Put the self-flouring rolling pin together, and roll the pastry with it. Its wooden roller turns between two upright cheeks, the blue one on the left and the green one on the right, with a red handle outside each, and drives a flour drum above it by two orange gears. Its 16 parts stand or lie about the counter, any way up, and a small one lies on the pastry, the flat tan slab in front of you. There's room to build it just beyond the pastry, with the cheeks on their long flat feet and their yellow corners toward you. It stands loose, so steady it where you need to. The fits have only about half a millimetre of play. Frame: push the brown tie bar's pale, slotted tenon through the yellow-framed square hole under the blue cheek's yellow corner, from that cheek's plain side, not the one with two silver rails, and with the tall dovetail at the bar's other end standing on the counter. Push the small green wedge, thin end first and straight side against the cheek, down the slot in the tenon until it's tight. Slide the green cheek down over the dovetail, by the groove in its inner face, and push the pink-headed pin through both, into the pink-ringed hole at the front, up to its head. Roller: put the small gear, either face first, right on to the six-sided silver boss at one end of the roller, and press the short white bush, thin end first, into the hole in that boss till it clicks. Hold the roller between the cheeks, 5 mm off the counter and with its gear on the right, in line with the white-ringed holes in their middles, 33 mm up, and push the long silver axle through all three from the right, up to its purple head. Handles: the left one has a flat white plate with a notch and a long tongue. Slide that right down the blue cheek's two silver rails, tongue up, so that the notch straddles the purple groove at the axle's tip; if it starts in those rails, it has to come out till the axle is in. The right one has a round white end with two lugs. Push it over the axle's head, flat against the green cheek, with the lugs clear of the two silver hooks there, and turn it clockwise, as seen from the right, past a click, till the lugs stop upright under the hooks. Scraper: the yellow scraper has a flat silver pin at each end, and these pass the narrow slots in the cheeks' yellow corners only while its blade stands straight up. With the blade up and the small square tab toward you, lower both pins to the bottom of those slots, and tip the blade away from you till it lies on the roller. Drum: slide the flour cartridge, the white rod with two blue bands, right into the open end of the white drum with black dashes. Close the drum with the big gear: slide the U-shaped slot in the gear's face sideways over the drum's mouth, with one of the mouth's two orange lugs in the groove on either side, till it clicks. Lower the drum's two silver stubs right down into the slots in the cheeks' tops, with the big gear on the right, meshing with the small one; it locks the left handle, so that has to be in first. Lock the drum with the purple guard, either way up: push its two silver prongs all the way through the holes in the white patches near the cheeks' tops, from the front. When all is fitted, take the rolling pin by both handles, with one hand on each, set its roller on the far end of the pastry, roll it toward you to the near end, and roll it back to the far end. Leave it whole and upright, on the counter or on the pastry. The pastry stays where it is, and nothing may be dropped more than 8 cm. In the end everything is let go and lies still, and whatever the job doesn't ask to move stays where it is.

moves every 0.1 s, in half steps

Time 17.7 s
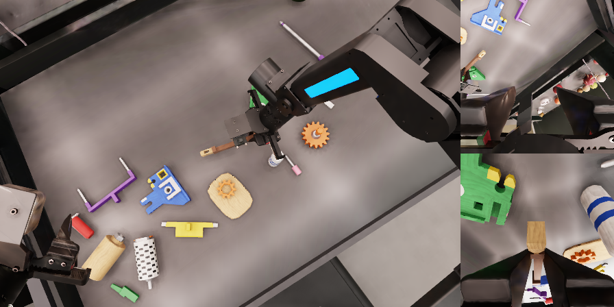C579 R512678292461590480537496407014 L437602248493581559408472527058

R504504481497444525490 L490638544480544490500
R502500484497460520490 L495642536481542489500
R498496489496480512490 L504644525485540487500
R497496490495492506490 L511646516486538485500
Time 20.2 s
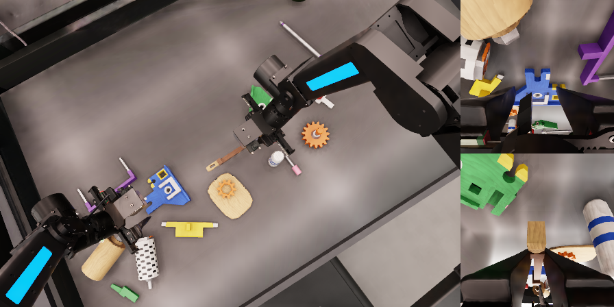C579 R512678291457585470558500418014 L446682250543584533440500580058

L520524510
L520530517
L515528516
L511522516
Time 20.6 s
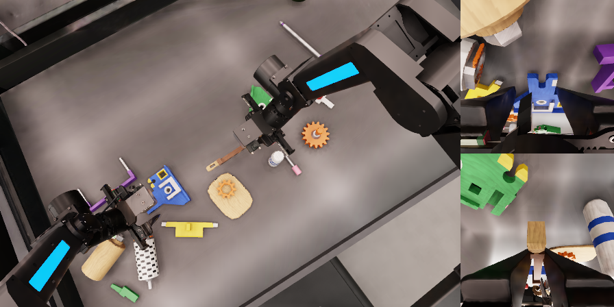C579 R512678291457585470558500418014 L450687251544584532441500581058

L505514514
L502508511
L498502509
L498500506
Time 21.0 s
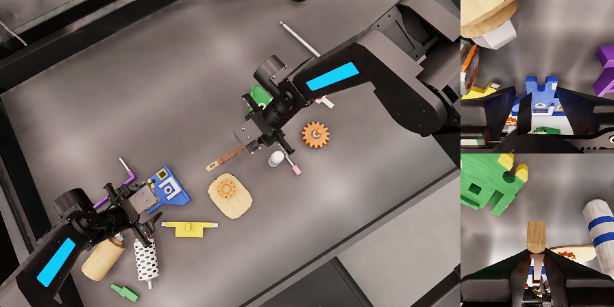C579 R512678291457585470558500418014 L450689252544584532441500580058

L499500504
L499500504
L499500504
L500500503
